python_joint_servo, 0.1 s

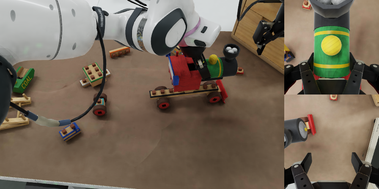R joints -44 -11 46 -113 5 105 0, 519 -322 251, 0 -1 -100, 5 -100 1, 80. L joints -21 25 -27 -97 -8 140 42, 531 -142 154, 10 -42 -90, -98 -21 -1, 67. Camera -7 -2 703, 61 9 -79, 9 -100 -4
right.servo_j([-0.768, -0.197, 0.807, -1.981, 0.093, 1.837, -0.001])
right.gripper.move(0.080)
left.servo_j([-0.372, 0.430, -0.469, -1.694, -0.140, 2.441, 0.731])
left.gripper.move(0.067)

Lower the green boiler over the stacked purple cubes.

left.servo_j([-0.374, 0.439, -0.468, -1.706, -0.140, 2.463, 0.734])
left.gripper.move(0.026)
